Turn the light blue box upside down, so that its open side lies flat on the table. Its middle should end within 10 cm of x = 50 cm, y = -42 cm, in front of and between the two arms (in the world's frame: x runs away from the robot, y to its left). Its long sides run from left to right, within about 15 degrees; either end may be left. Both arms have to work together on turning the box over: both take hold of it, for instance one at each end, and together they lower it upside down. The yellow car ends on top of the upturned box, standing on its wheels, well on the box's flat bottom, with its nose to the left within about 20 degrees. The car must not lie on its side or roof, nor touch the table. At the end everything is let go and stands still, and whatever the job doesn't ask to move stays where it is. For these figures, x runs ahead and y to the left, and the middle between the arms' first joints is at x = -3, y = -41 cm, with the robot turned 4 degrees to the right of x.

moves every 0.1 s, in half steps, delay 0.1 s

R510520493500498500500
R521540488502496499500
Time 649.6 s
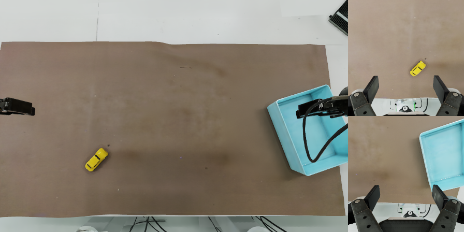C581 R603630271497600493600503502088e610582159 L406628271500600500600500501087e408581153

R539580475504488495500
R554610462505482494500
R566626444509476492484
R574630432511474488484
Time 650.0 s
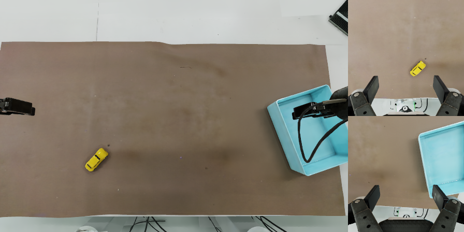C581 R608645272498600493600503508088e610581156 L406628271500600500600500501087e408581153

R575630426513472486473
R571628424511470485488
R564630431511472485479
R560632439511472488490
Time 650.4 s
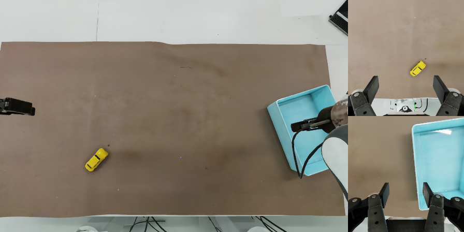C581 R619668264504600498597497523056e609580149 L406628271500600500600500501087e408581153

R550624449509478489491
R542616459509484492500
R530582470507490493500
R521556478505492494500
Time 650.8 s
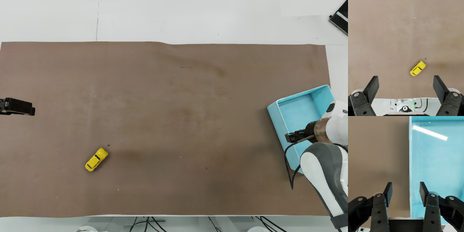C581 R623686260506600501595494530051e609579147 L406628271500600500600500501087e408581153

R515524487504494495500
R513506494502496496500
R512498496
R512496496
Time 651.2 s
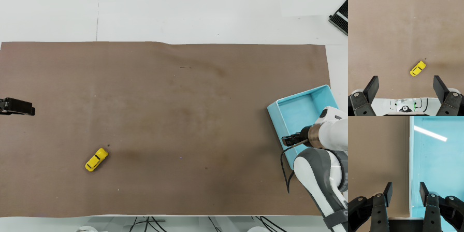C581 R624689259507600502595493530051e609579147 L406628271500600500600500501087e408581153

R512496496
R510496498
R510496498
R505496497
R502496496
R499498496
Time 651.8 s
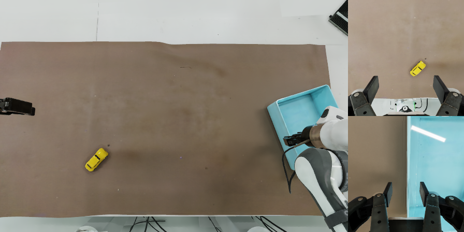C581 R625689259508600502595492531051e609579147 L406628271500600500600500501087e408581153

R498498494
R497496495
R497496495
R498496497
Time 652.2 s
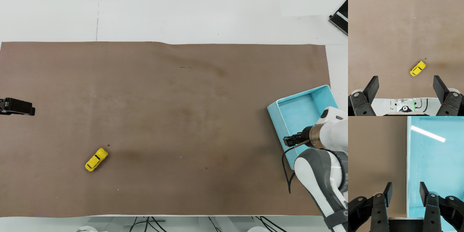C581 R625689259508600502595492532051e609579146 L406628271500600500600500501087e408581153

hold
hold
hold
hold
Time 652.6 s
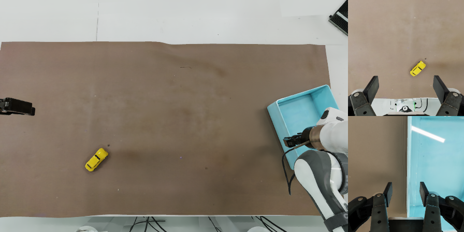C581 R625688258508600503594491532051e609579145 L406628271500600500600500501087e408581153

hold
R502530503500500500495
R504552502500500500495
R505568504500500500495
R505558507
R504556512
